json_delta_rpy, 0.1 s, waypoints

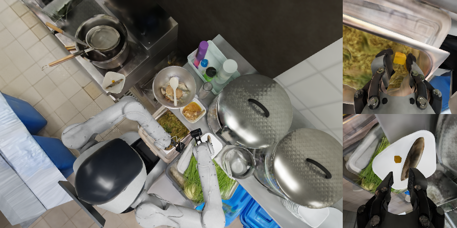R 429 -273 85, 21 -8 -97, 89 -41 23, 30. L 278 -97 -91, 5 -20 -98, -97 -26 0, 25. Camera 297 -85 1348, 10 9 -99, 70 -72 1

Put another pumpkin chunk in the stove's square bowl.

{"right": {"position": {"x": -0.1, "y": 0.3, "z": -1.1}, "rotation": {"roll": -0.3, "pitch": 0.2, "yaw": -0.5}, "grip": 0.26}, "left": {"position": {"x": 0.2, "y": 14.1, "z": 90.0}, "rotation": {"roll": 0.0, "pitch": 0.1, "yaw": 0.0}, "grip": 0.15}}
